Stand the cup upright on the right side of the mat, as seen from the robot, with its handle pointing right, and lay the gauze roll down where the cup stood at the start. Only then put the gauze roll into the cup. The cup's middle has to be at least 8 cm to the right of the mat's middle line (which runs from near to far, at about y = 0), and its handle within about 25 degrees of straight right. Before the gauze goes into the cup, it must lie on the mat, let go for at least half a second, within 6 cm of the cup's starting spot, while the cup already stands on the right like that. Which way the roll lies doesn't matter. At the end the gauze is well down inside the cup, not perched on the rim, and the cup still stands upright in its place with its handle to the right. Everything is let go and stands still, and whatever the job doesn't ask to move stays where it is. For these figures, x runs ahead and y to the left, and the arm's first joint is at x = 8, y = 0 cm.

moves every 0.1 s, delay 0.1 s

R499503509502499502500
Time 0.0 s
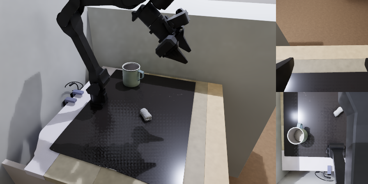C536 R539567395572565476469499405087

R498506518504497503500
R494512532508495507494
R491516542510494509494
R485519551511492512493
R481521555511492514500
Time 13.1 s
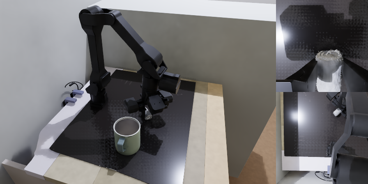C536 R507633398497600502408498460028

R501478500
R500483500
R501492499
R501497499
hold
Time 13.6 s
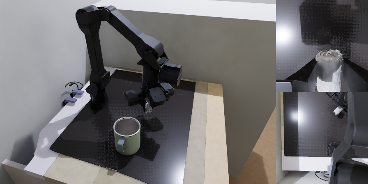C536 R507627398497600502409498460028

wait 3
R502493506
R504487511500499500500
R508490529500497500500
R510496545500495500500
R507500558500494500500
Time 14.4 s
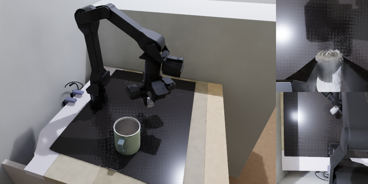C536 R510623408497600501410497456028

R502500563500494500500
R494501564500493500500
R489500564501493500500
R481500561501493501500
R475500559500494501500
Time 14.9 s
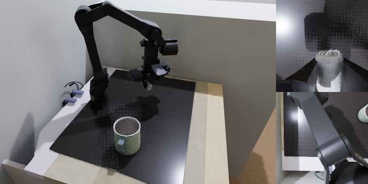C536 R508623439497600499416497445028

R468502553500494500500
R464504548500494500500
R469514535500495500500
R475522525500496500500
R486526512
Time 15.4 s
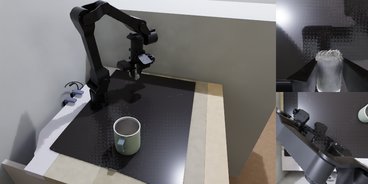C536 R493628459497600498422497438028

R494524505
R499518501
R499514500
R500507500
R500503500
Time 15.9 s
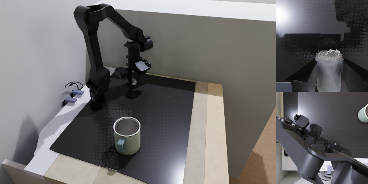C536 R491636461498600498422497437028

hold
hold
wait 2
R500500499500500500519
R500500500500500500519
R499500500500500500508
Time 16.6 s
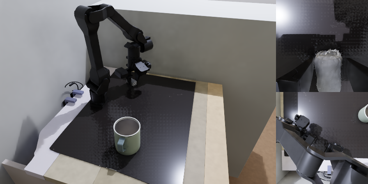C536 R491636461497600498422497437047

hold
hold
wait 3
R501497499502500502500
R501494499505500504500
R503487497510500508500
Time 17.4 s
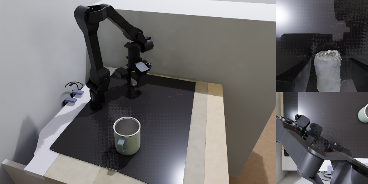C536 R492635460495600501422497438046

R504482497514500511500
R504482496514500512500
R503484497513500510500
R502488497510500507500
R502492498507500505500
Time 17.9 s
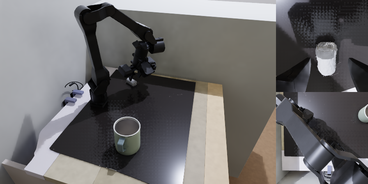C536 R493627459478595523422497438046

R501496500503500502500
R501498500
hold
hold
hold
